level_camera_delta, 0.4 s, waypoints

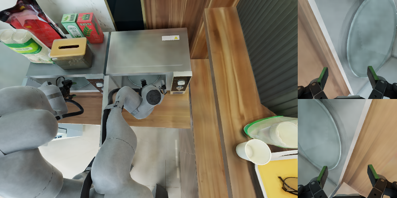R -93 854 368, -21 85 48, 27 52 -81, 85. L -610 871 401, 16 81 56, 23 -59 78, 84. Camera 956, -7 94 33, 100 8 0

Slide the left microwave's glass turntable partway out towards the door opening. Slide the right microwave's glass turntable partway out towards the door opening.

R486514527502493496499 L500500500499501500499
